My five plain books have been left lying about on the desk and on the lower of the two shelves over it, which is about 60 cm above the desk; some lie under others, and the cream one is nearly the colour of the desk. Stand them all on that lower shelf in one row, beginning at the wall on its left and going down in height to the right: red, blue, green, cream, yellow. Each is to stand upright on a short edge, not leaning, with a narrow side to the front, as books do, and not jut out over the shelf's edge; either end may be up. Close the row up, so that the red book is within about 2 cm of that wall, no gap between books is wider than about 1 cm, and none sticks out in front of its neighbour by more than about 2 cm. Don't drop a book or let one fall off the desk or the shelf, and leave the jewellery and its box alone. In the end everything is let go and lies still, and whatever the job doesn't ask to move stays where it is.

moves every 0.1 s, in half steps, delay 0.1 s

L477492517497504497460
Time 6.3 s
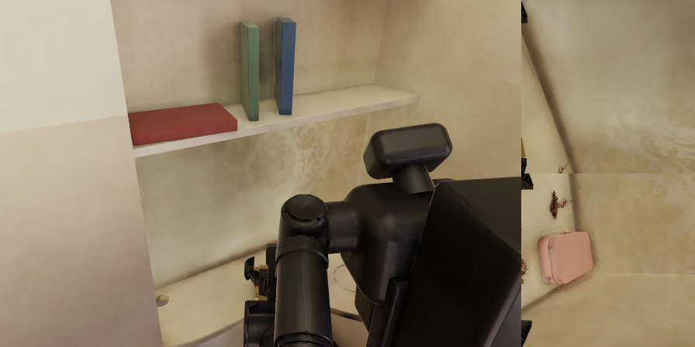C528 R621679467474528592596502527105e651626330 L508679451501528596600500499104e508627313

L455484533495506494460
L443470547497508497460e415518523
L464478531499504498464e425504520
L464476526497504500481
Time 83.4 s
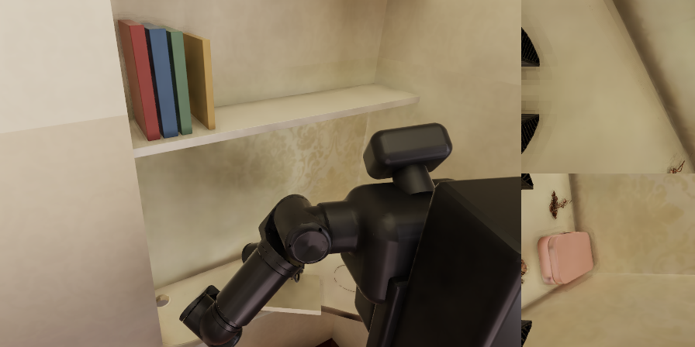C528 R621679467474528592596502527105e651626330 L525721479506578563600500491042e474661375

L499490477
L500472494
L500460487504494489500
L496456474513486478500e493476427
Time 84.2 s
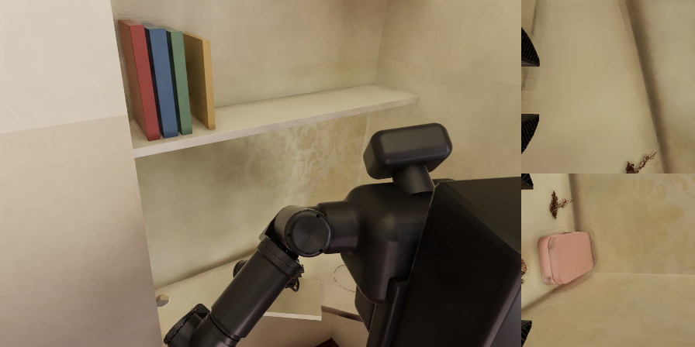C528 R621679467474528592596502527105e651626330 L525712468516568571597475502042e473652352

L494500447507484468500
L494500447507484468500
L490502445507484468500
L490504443507484468500
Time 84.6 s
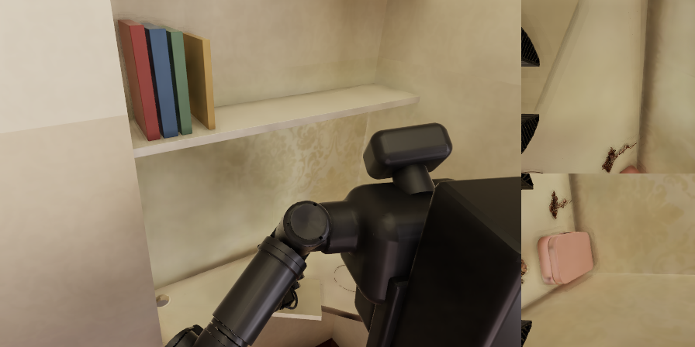C528 R621679467474528592596502527105e651626330 L525710459524558578587451509042e477643337

L489504441507484468500
L492504441507484468500
L489504441507484468500
L489504441507484468500
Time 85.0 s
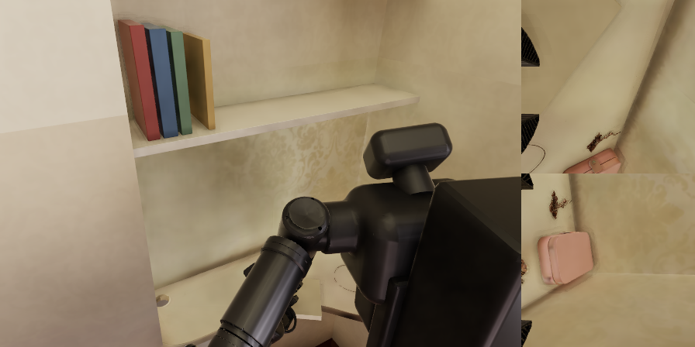C528 R621679467474528592596502527105e651626330 L524709448528545585571431513042e484635325

L487506442508484469500
L490508443510484468500
L493514448510486468500
L494518453508486469500
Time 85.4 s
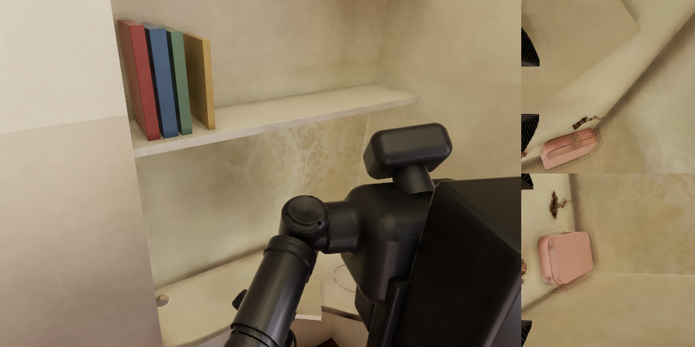C528 R621679467474528592596502527105e651626330 L521709437528529592548413512042e492631319

L493522461508486469500
L494526466510486468500
L493534480511484467500
L495540485510484468500
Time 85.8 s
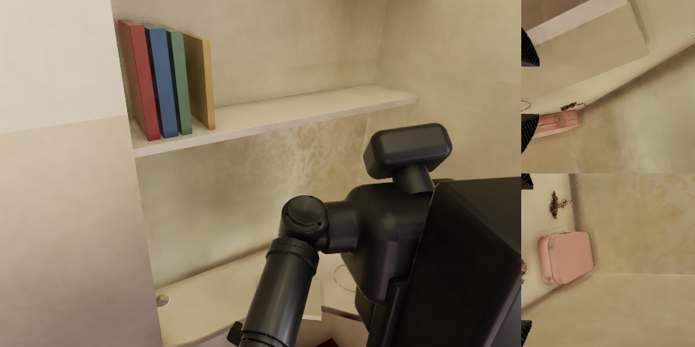C528 R621679467474528592596502527105e651626330 L520713431524516596527404509042e497635319

L498546494512486468500
L499548498512486468500
L501542523510490475500
L504530536508494482500
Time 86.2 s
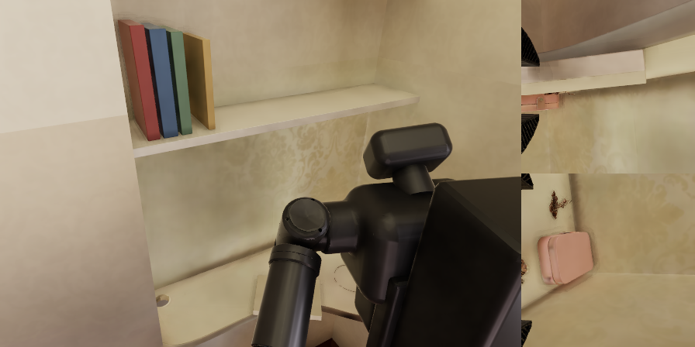C528 R621679467474528592596502527105e651626330 L520722431517504599506400503042e503645324

L503518534507494486500
L505510527502496493500
L505504525
L504500523e485510513
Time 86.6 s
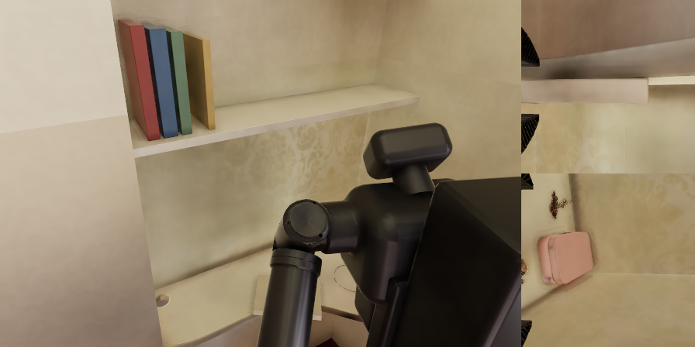C528 R621679467474528592596502527105e651626330 L520725437514500599500400500042e504651328

L503498519e482508513
L506498516
L505498515
L502498514
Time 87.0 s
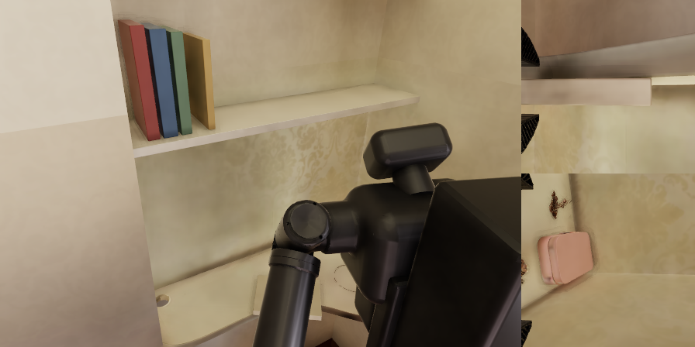C528 R621679467474528592596502527105e651626330 L521725441514500599500400500042e503653330

L500498516
L501500510
L501500504
hold
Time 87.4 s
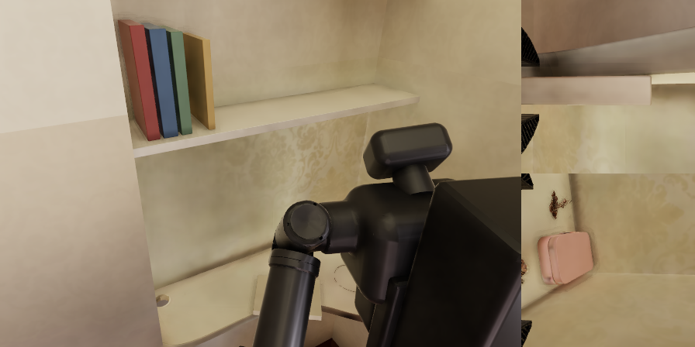C528 R621679467474528592596502527105e651626330 L521724443514500599500400500042e503654331

hold
hold
L500500500500500500460
L500500500500500500460
L500500500500500500469
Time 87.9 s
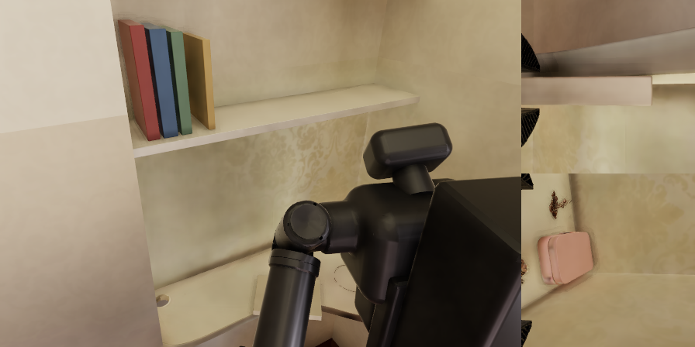C528 R621679467474528592596502527105e651626330 L521724443514500599500400500020e503653331

L500500500500500500481
L500500500500500500481
L500500500500500500481
L501472502
L501446502498502501490
L502422514498514507490
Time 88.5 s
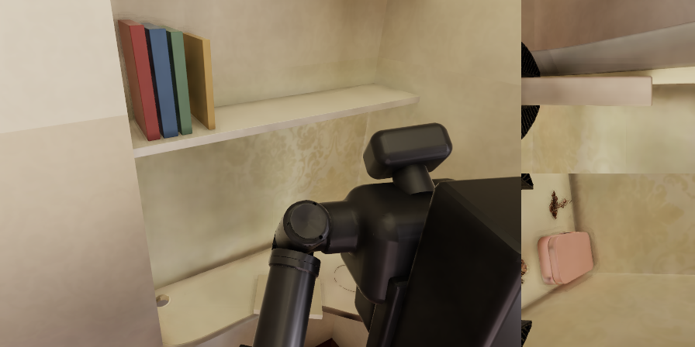C528 R621679467474528592596502527105e651626330 L522720443515502599500400502020e500650329

L501412528498522513490
L503402540499528517490
L505400540496530517490
L505396540497532518490
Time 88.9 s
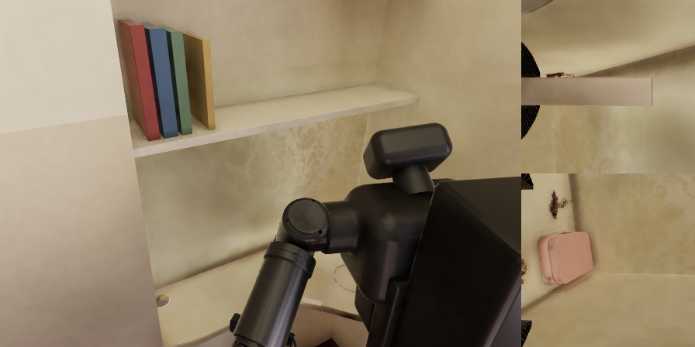C528 R621679467474528592596502527105e651626330 L522704449532510594511401507020e486640328

L508394540500532518490
L509394535500532521490
L508392530500532521490
L511390522501532523490
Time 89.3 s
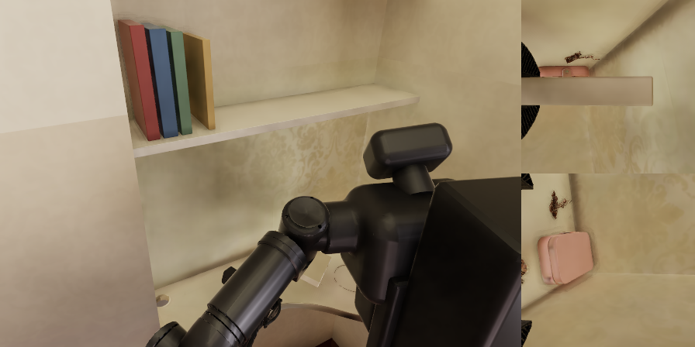C528 R621679467474528592596502527105e651626330 L524682457552520583529404505020e468626334

L511388516502530524490
L511386507502530527490e474440509
L510386502503528529490
L509384495508526530490
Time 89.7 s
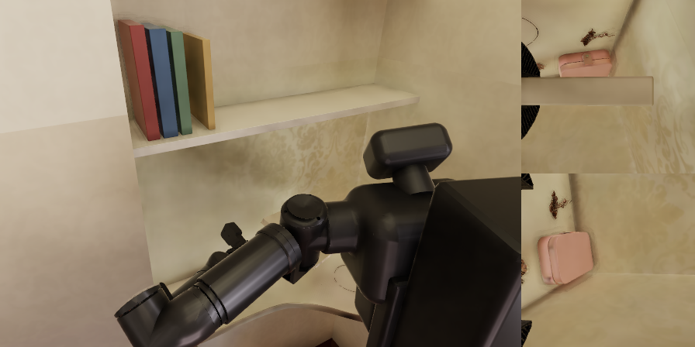C528 R621679467474528592596502527105e651626330 L526663458562530572544410499020e461615337

L508384488509526529490
L506384479512524529490
L503386476516522531490
L500388469522518529490
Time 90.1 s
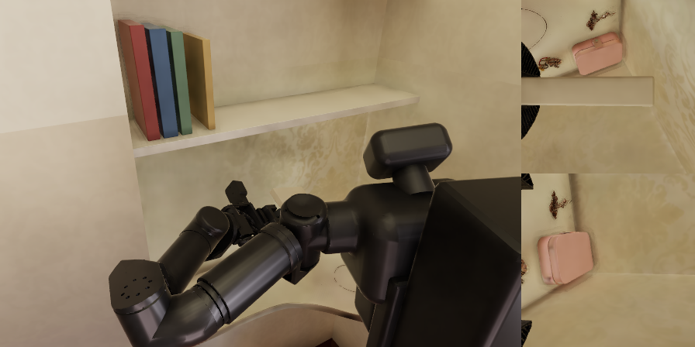C528 R621679467474528592596502527105e651626330 L527641453567540562560421486020e461610335

L496390461526516528490
L492396454529512525490
L491400450532508525490
L488404447535504523490
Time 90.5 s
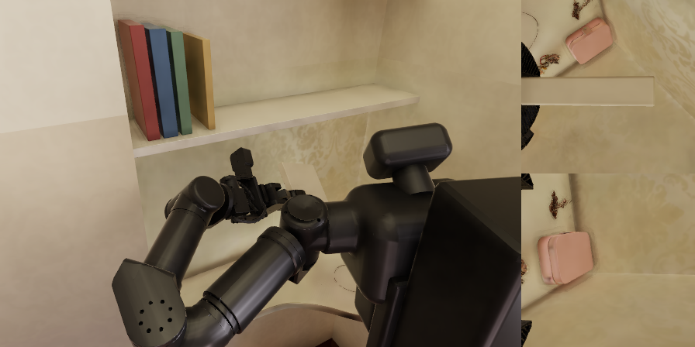C528 R621679467474528592596502527105e651626330 L527620443567540563570437466020e465612331

L486408444537502521490e540552476
L477406446535498520490e537550482
L470400447537494518490
L463398450537488516490
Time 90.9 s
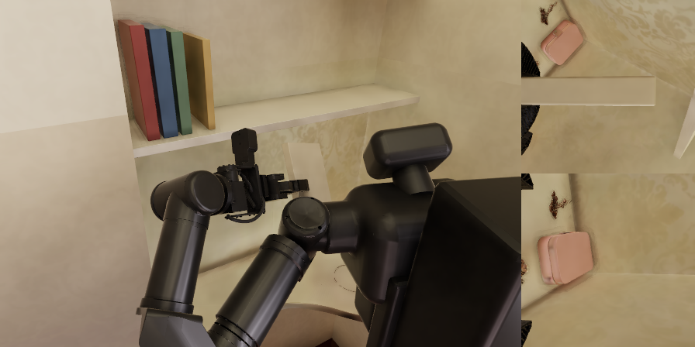C528 R621679467474528592596502527105e651626330 L524602430562534571577457453020e473620326

L458398454534486513490
L454398458532484510490e533500477
L451398461531482508490e535490473
L442402466528478508490
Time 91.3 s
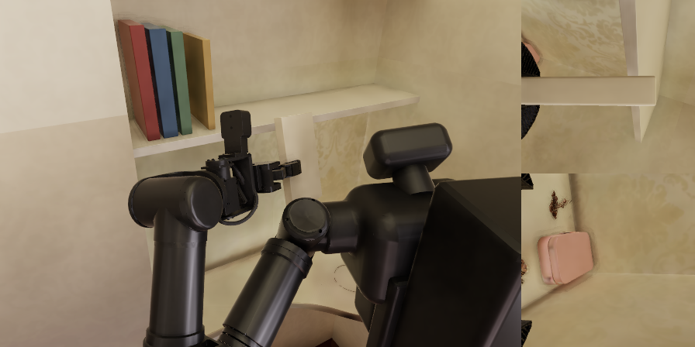C528 R621679467474528592596502527105e651626330 L514582421551521583585474454020e479622322

L443402467528478505490
L438404471526474506490e530484477
L437406472524470506490e538476470
L442414479521468506490
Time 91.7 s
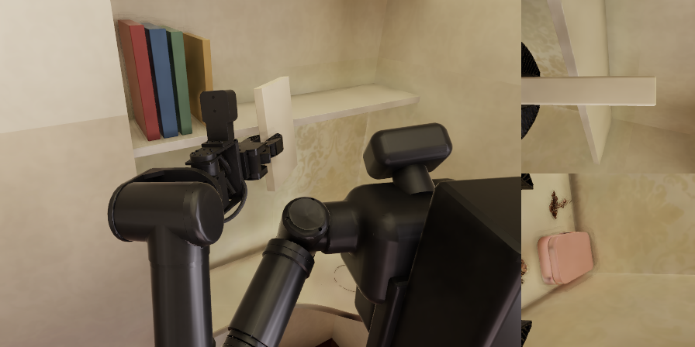C528 R621679467474528592596502527105e651626330 L502563415534507594593485467020e485619318

L446422483516466507490
L453432488511464509490e556460467
L458440488508462509490e568456466
L464450492504462507490
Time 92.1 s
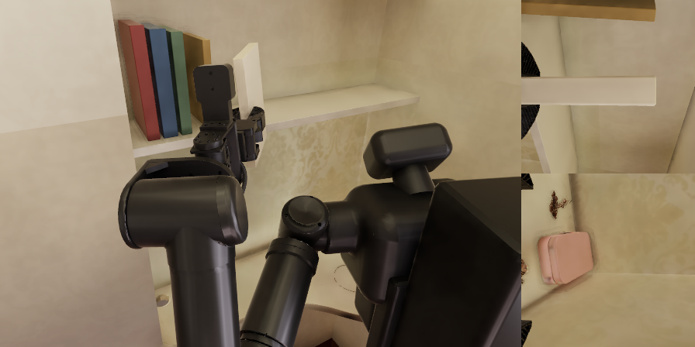C528 R621679467474528592596502527105e651626330 L492550412509500600599492491020e494612312

L466454495501464507490
L472462498498464507490
L475466498498462507490
L476470500497462505490
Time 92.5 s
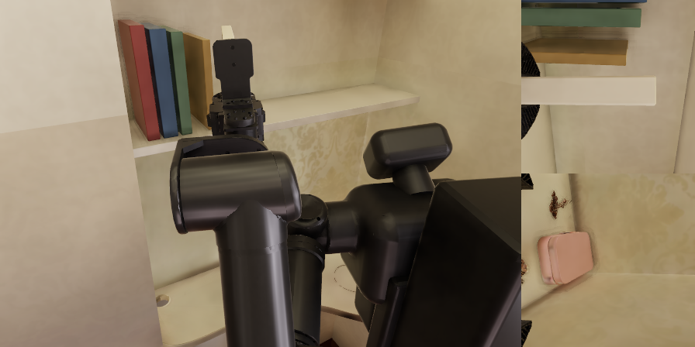C528 R621679467474528592596502527105e651626330 L485542411482500598598496518020e509603308

L479474503495462504490
L480476504493462504490
L481480506491464502490e549444505
L491486505496480501490e514468504
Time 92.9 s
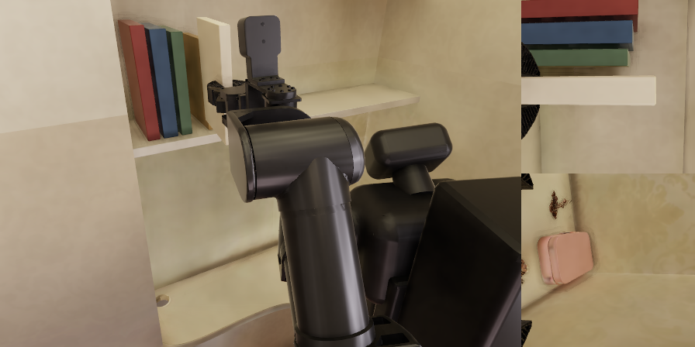C528 R621679467474528592596502527105e651626330 L480539412455505589589499545020e522595307

L501490502
L502492499
L500492500
L500492500
L500492500
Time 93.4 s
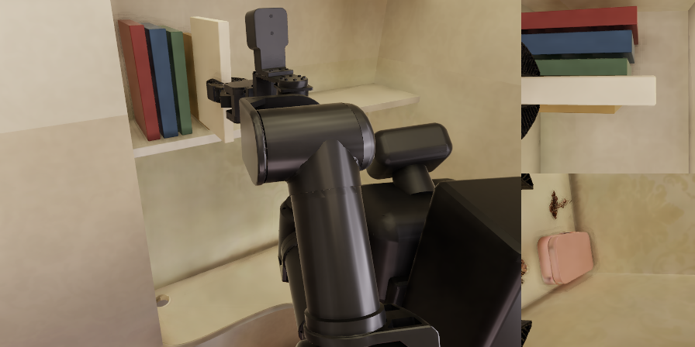C528 R621679467474528592596502527105e651626330 L480538412454505589589500546020e523592308

L500496500
hold
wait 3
L487508525
L475516548
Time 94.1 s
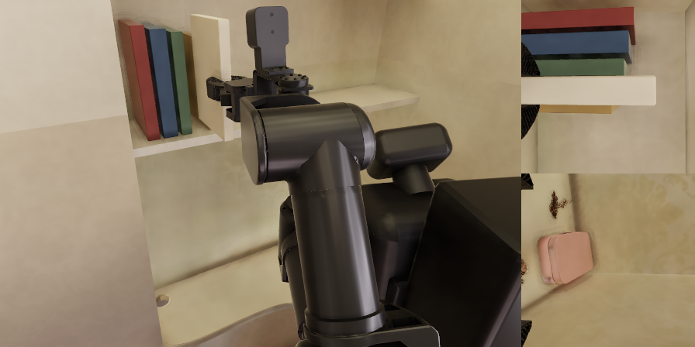C528 R621679467474528592596502527105e651626330 L479537413453503588588500547020e521591308

L470524563
L468522564e430480505
L477518546e429486506
L481516548
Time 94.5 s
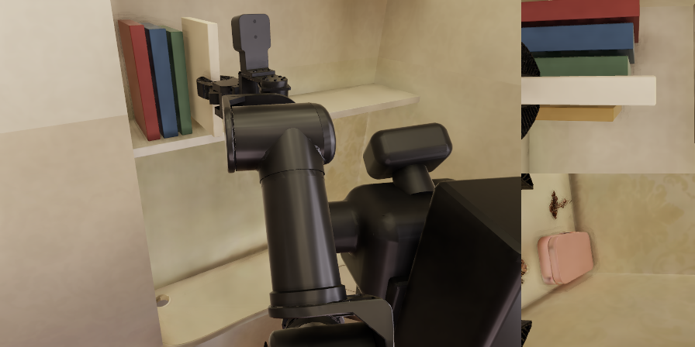C528 R621679467474528592596502527105e651626330 L473541425454504588589500546020e513588308

L473512552
L475520551
L480518541e454484513
L482516534e455488512
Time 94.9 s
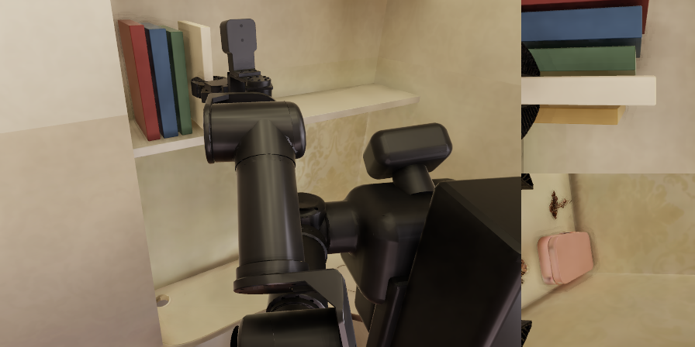C528 R621679467474528592596502527105e651626330 L468543434453504588588500547020e505584310

L489512530
L488510523
L490510519
L493508514
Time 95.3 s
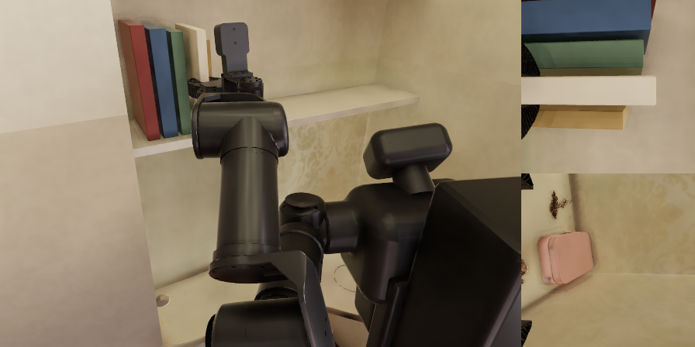C528 R621679467474528592596502527105e651626330 L465544440454504589589500546020e499582312

L497510508
L498514504
L497516503
L497514503
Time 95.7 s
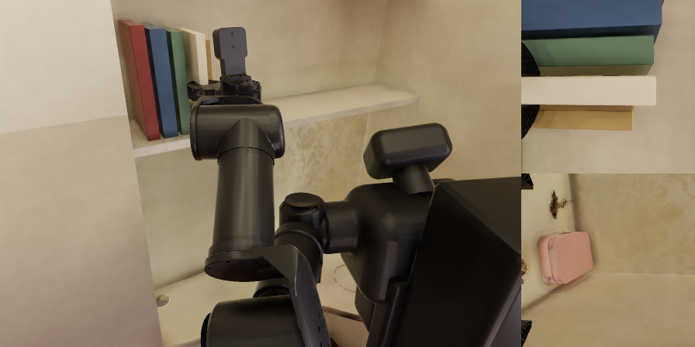C528 R621679467474528592596502527105e651626330 L465547441454505589589500546020e499583312

L498510501
L500504500
hold
hold
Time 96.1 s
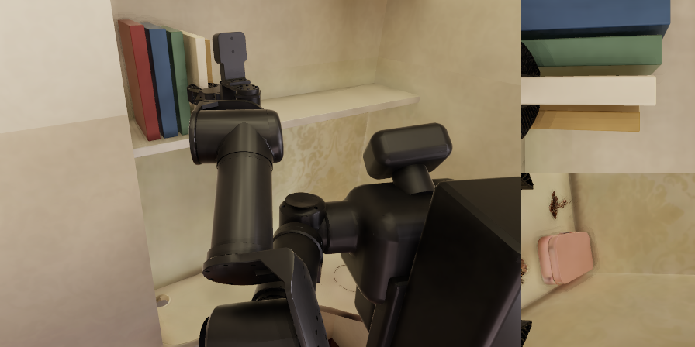C528 R621679467474528592596502527105e651626330 L465548441454505589589500546020e498584312

hold
L499508498
L500514500
L500512500
L500516500
L501522502
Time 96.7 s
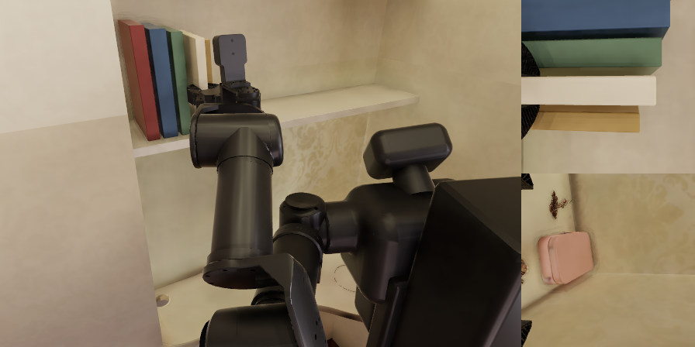C528 R621679467474528592596502527105e651626330 L465548441454503589589499546020e498585312

L500500500500500500490
L500500500
L500504500
L500504500
